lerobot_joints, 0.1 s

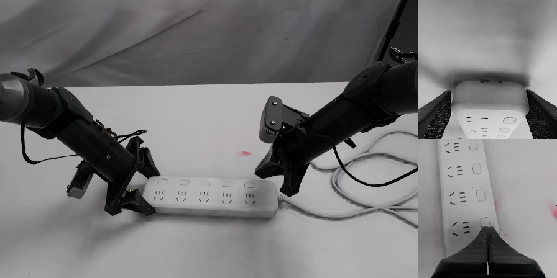R joints -2 111 -63 50 42 -98, 350 -89 68, 12 56 -82, 98 -22 -1, 0. L joints -10 120 -65 -46 46 -66, 339 121 21, -3 -52 -86, 100 -2 -2, 73. Camera 10 -8 465, 73 3 -68, 2 -100 -2
{"right_j1.pos": -1.8, "right_j2.pos": 111.4, "right_j3.pos": -63.2, "right_j4.pos": 49.7, "right_j5.pos": 41.9, "right_j6.pos": -98.4, "right_grip.pos": 0, "left_j1.pos": -9.6, "left_j2.pos": 119.8, "left_j3.pos": -64.7, "left_j4.pos": -45.6, "left_j5.pos": 46.1, "left_j6.pos": -65.9, "left_grip.pos": 73}

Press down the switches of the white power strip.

{"right_j1.pos": -3.7, "right_j2.pos": 109.9, "right_j3.pos": -62.8, "right_j4.pos": 48.8, "right_j5.pos": 44.0, "right_j6.pos": -98.5, "right_grip.pos": 0, "left_j1.pos": -9.6, "left_j2.pos": 119.8, "left_j3.pos": -64.7, "left_j4.pos": -45.6, "left_j5.pos": 46.1, "left_j6.pos": -65.9, "left_grip.pos": 32}
